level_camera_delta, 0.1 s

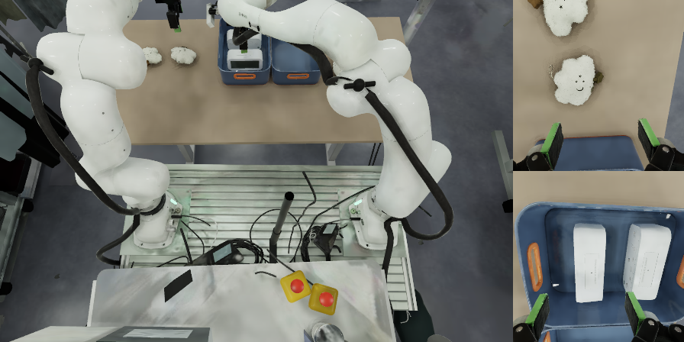R -52 911 838, 0 100 0, -2 0 100, 83. L -297 912 934, 0 100 0, -2 0 100, 83. Camera 1052, -1 94 35, 100 1 0

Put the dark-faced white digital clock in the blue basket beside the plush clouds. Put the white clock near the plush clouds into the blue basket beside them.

done
